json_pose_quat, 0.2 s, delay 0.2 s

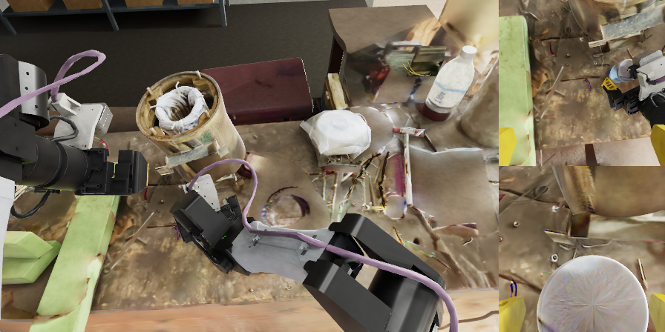R 344 156 74, 70 32 -64, 41 -91 0, 84. L 273 267 317, 48 -3 -87, -1 -100 3, 94. Camera -3 4 706, 60 8 -80, 4 -100 -6
{"right": {"position": [0.344, 0.156, 0.074], "rotation": [0.091, -0.884, -0.191, -0.417], "gripper": 0.084}, "left": {"position": [0.273, 0.267, 0.317], "rotation": [0.014, 0.968, -0.001, 0.250], "gripper": 0.094}}

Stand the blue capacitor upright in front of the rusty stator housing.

{"right": {"position": [0.315, 0.139, 0.103], "rotation": [0.084, -0.889, -0.194, -0.405], "gripper": 0.091}}
